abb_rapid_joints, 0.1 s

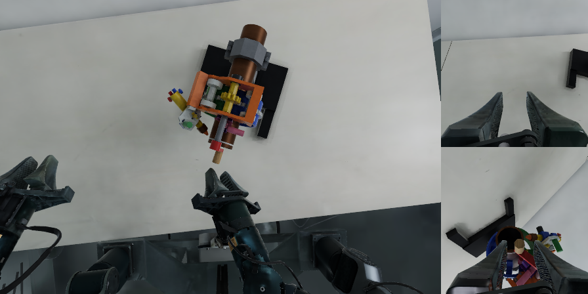R joints 70 86 -52 -60 39 -35, 243 -3 216, 72 30 -63, 27 71 65, 37. L joints 3 57 -50 -3 42 4, 291 316 292, 74 3 -67, 4 -100 -1, 34. Camera 296 -17 696, 2 1 -100, -5 -100 -1
T_ROB_R: MoveAbsJ [69.9,85.9,-52.5,-59.9,39.5,-35.4], vmax, fine, tool0;
T_ROB_R: g_MoveTo 36.8;
T_ROB_L: MoveAbsJ [2.8,57.0,-50.5,-3.1,41.6,4.4], vmax, fine, tool0;
T_ROB_L: g_MoveTo 34.0;

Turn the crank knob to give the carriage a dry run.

T_ROB_R: MoveAbsJ [69.8,86.2,-52.6,-60.1,39.7,-35.2], vmax, fine, tool0;
T_ROB_R: g_MoveTo 35.6;
T_ROB_L: g_MoveTo 34.4;
